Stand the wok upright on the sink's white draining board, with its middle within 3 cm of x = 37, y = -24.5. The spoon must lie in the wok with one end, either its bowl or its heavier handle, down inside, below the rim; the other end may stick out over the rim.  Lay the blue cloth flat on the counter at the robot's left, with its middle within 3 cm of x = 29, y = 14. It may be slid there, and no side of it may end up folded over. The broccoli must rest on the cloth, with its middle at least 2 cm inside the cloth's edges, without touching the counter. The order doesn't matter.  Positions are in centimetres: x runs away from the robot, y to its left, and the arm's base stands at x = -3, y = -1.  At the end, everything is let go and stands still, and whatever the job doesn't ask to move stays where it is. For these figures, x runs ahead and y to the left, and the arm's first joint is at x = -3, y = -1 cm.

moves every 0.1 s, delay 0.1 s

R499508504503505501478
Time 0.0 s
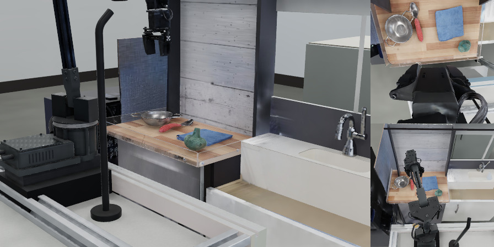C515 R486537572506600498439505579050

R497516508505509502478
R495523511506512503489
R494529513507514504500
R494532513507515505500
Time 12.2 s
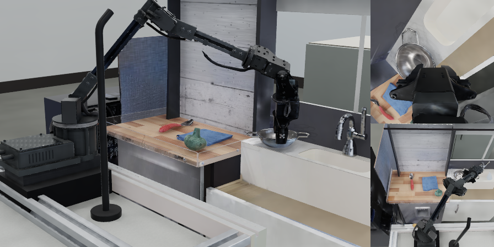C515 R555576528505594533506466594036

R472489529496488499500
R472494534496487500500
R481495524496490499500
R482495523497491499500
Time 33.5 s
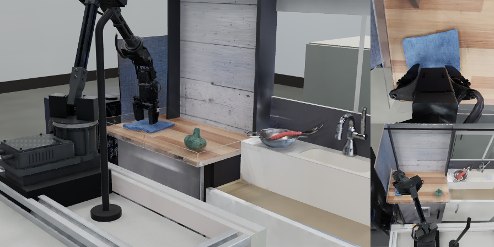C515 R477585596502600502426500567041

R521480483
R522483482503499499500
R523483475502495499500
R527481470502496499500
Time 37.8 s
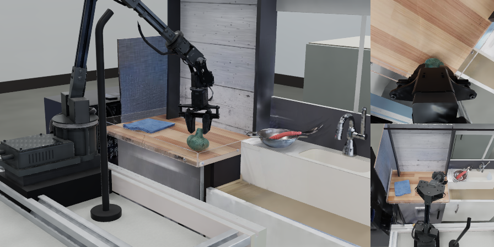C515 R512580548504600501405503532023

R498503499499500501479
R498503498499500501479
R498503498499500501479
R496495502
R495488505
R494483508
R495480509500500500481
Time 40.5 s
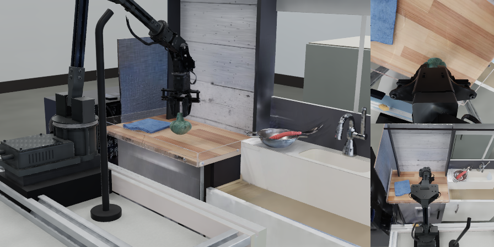C515 R499575568502600501406502535018

R478503533499497501490
R478504533499498501490
R478504533499497501490
R478504532498497501490
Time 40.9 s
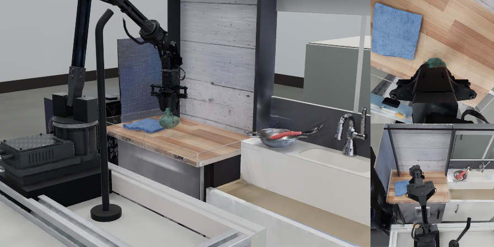C515 R492574579502600502406501535018

R479504532
R480505530
R486504519
R488506515
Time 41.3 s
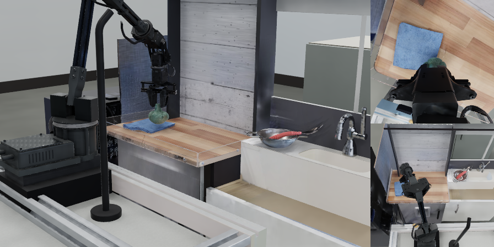C515 R484575592501600501406500533018

R490507515
R490508514
R492507511
R494506508
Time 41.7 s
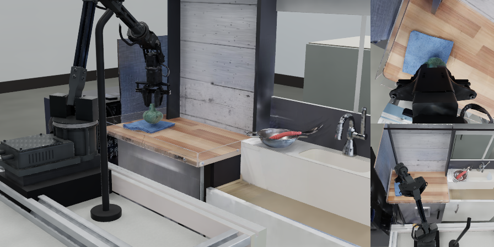C515 R481576598501600501406500533018

R497507504
R498509501
R499510501
R499511502
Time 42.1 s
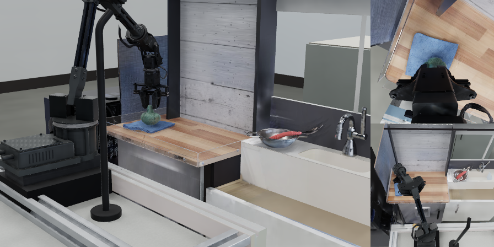C515 R480578599500600500406500533018

R500511501
R499511501
R499509500500500500523
R499509500500500500523
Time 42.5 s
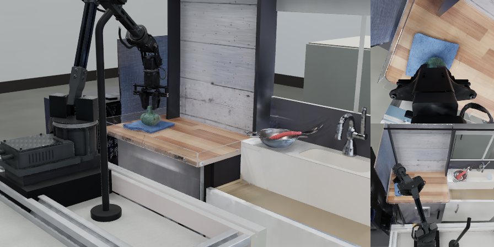C515 R480578599500600500406500533020

R499509499499499500517
R500504500
R500503500
R500502500
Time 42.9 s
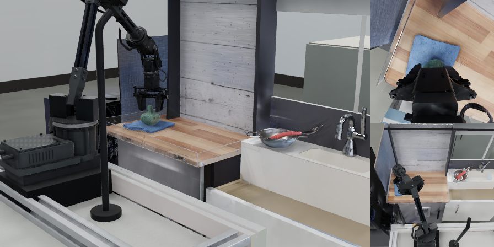C515 R480580600501600501406500533039

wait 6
R501493500
R501485500
R501470497500500500511
R501459492500500500511
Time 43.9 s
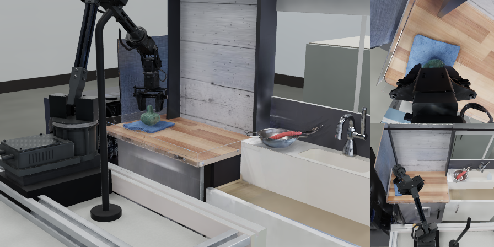C515 R480579599500600499406501533041

R504453489501501499506
R505454484
R505465486
R505474490
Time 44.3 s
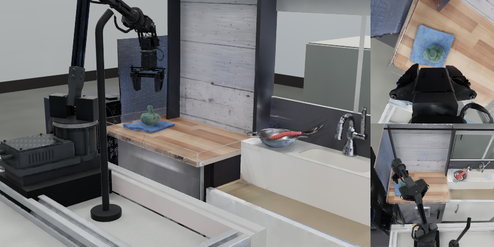C515 R478563595501600499405501532049

R505485493
R503493497
R503496498
R503497498
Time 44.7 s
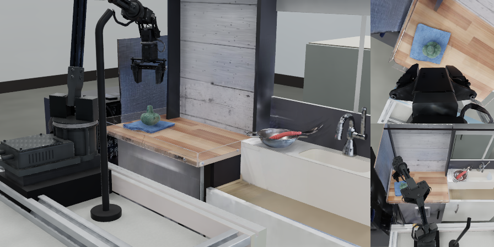C515 R479559594501600500405501532049

R502497498
R502497498
R502497498
R501498498
hold
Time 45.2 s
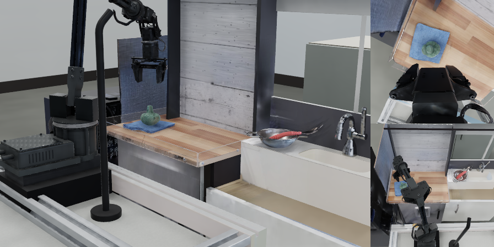C515 R480558593501600500405501532049

hold
hold
hold
hold
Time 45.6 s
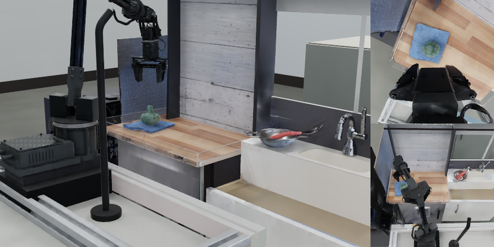C515 R480558593501600500405501532049

hold
hold
hold
hold
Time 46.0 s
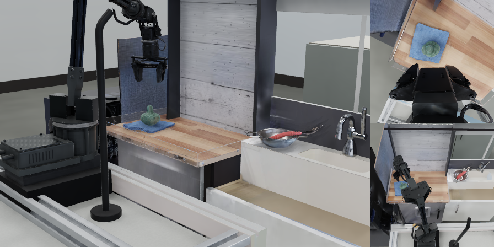C515 R480558593501600500405501532049

hold
hold
hold
hold
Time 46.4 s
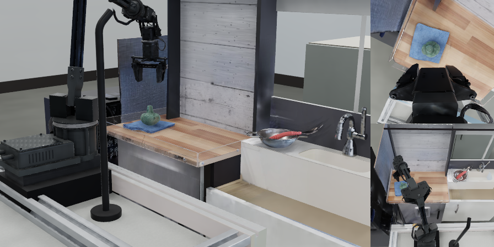C515 R480558593501600500405501532049

done
